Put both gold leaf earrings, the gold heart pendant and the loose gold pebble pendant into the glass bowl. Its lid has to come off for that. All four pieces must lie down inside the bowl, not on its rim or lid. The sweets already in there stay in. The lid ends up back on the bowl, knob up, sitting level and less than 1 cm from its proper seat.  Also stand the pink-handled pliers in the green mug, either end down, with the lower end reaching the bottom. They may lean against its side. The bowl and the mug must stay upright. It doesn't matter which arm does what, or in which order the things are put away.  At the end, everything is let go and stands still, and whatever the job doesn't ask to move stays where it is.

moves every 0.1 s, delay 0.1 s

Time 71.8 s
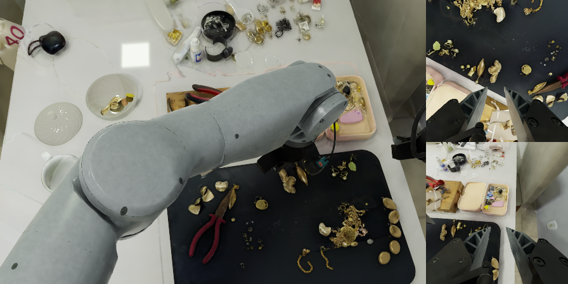C564 R590678343488583555598501520028e620586244 L535698337501600500420501441030e477605293

L506503497500503501500e507508494
L504502498e503507496
L505501497
L502501499
hold
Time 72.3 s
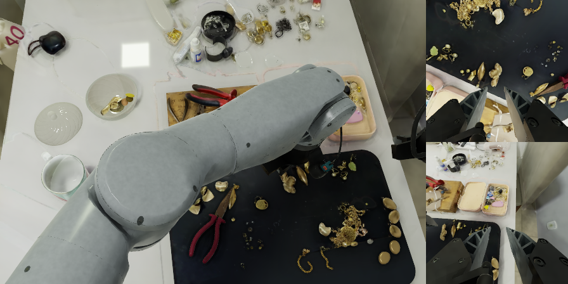C564 R590678343488583555598501520028e620586244 L537699336500600500418500443030e481608291

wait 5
L502510500
L502521501
L501524500
L500521500
L500515499
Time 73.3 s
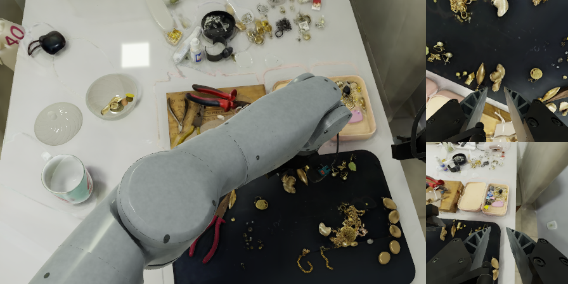C564 R590678343488583555598501520028e620586244 L537707337500600501418501443030e485613287

L502511497
L502506497
L502504497
L501503499499501501495
L501503498499500501495
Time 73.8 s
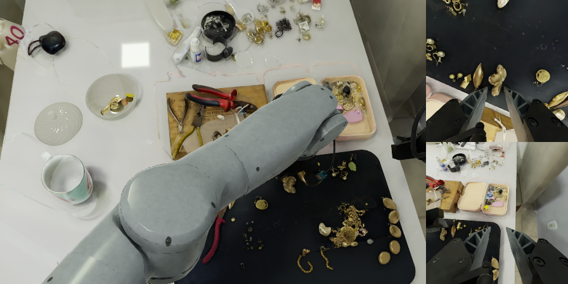C564 R590678343488583555598501520028e620586244 L537709337501600502417502444028e486617285

L500502498498499501490
L499502498498499501490
L499503498498500501490
L499502499499500501491
L499502499499500501492
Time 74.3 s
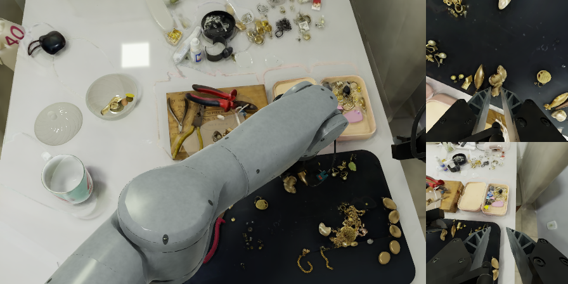C564 R590678343488583555598501520028e620586244 L538709337501600502417502444016e486617285

L498502499498500501492
L498502499498499501495
L498502499499499502505
L498485499
L498467499
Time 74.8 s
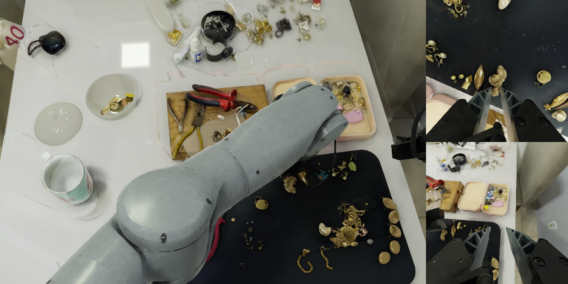C564 R590678343488583555598501520028e620586244 L537708335499600500418499443015e485617286

L502473505e485484516
L501489505e495489507
L497497507
L500497503
L501498503
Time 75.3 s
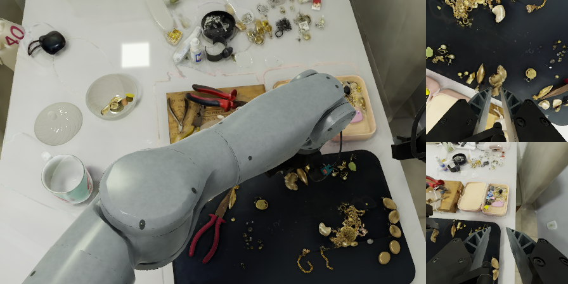C564 R590678343488583555598501520028e620586244 L537701336500600500418499443015e481613289

L501498503
L501498502
L502498500
hold
hold
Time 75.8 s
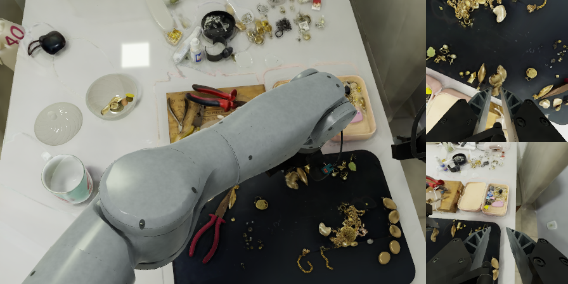C564 R590678343488583555598501520028e620586244 L538701336500600500418500443015e479613290

hold
L488495506500495498500
L476491512500490496500
L470492516499486494500
L473494514499484493500
L472496514499483493500
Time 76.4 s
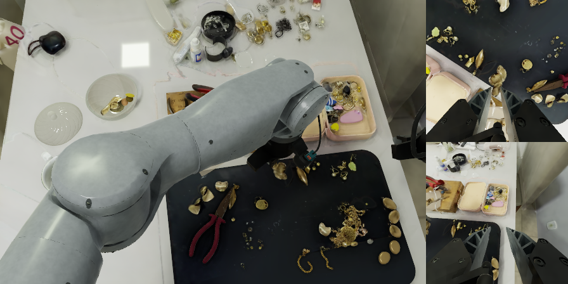C564 R590678343488583555598501520028e620586244 L528698341507600501430506429015e465613294

L470498515499483494500
L469499515499483494500
L469500514499483493500
L468500514499483493500
L467500514499483494500
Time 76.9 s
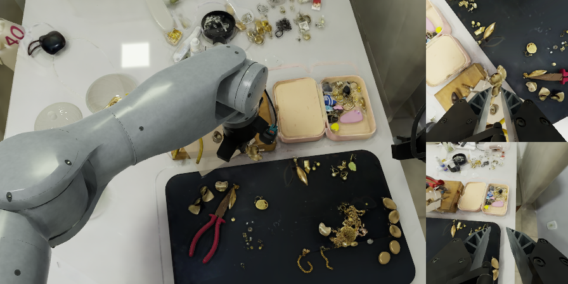C564 R590678343488583555598501520028e620586244 L512697349518598505457512411015e446615295

L468500514499484494500
L468500514499484494500
L468500514499483494500
L468500514499483493500
L468500514499483493500
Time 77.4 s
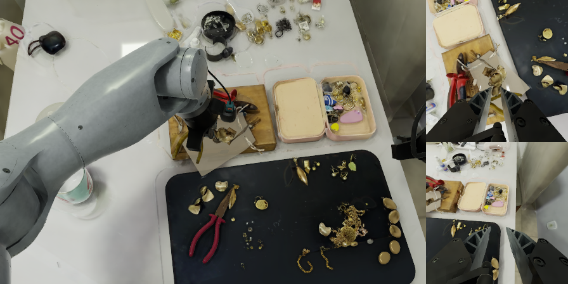C564 R590678343488583555598501520028e620586244 L496696356527596511487515402015e431618291

L467500514499483494500
L468500514499483494500
L468500514499483494500
L468501514499484494500
L468501514500484493500
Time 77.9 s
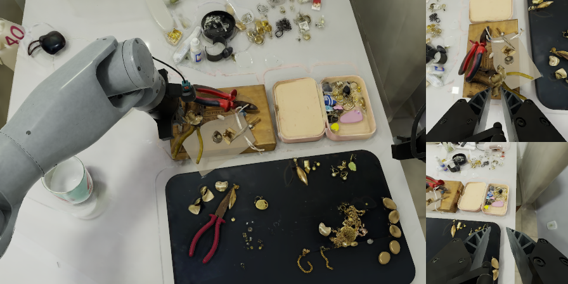C564 R590678343488583555598501520028e620586244 L480695364533592520518515403015e421621285

L467501514500483494500
L467501514499483494500
L468500514499483493500
L466501515499482494500
L467501514499483494500
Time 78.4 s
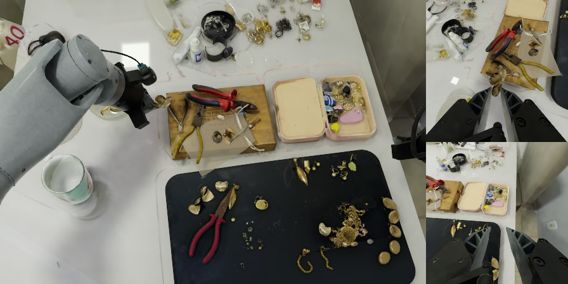C564 R590678343488583555598501520028e620586244 L463694371535588531549511413015e415624280

L468500514499483493500
L466501515499483494500
L466501515499483494500
L470505513499482493500
L472509511499482493500
